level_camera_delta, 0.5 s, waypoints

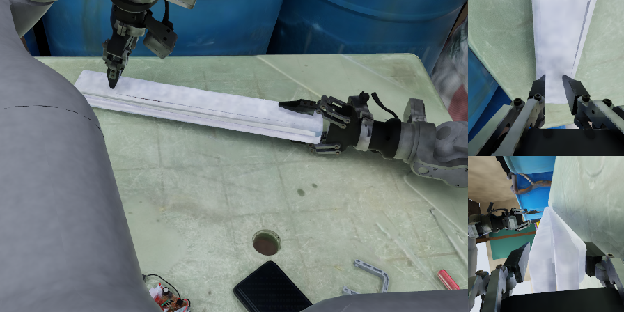R 171 642 603, -98 8 20, 8 100 -2, 62. L -116 644 660, -18 98 4, -19 1 -98, 24. Camera 700, 11 78 62, 99 -14 0

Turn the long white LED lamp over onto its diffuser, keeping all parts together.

R518505497499500492501 L502504498499500500499
